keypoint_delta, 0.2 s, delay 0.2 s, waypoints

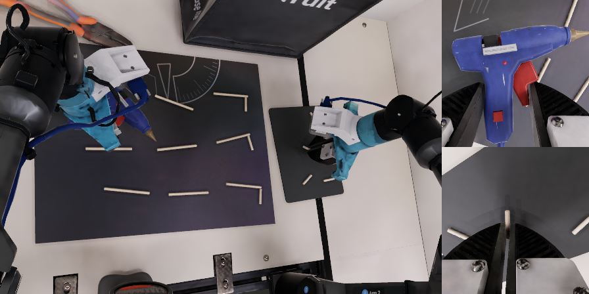R 557 687 182, -1 100 -4, 29 4 96, 3. L 94 659 191, 38 92 2, 50 -19 -84, 45. Camera 720, 42 88 21, 90 -43 0

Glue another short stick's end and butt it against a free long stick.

R498491500503501508501500500 L501500501476508537521491462
